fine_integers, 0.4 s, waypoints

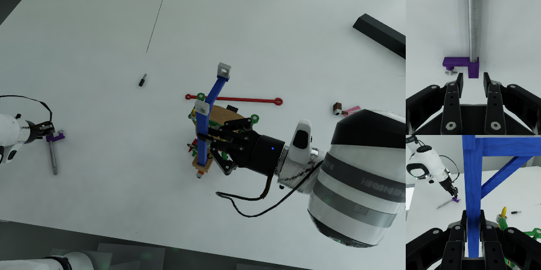R 358 29 327, 32 93 -18, 95 -32 1, 17. L 418 620 40, 37 22 -90, -52 85 0, 35. Camera 140 8 756, 45 5 -89, 14 -99 1
35802,2916,32706,-16009,-11559,-13358,1656,41846,61968,3999,-7302,26058,1619,3484

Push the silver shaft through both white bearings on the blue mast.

35798,2920,32707,-16004,-11580,-13345,17,42532,62391,1856,-7305,26082,1628,3475
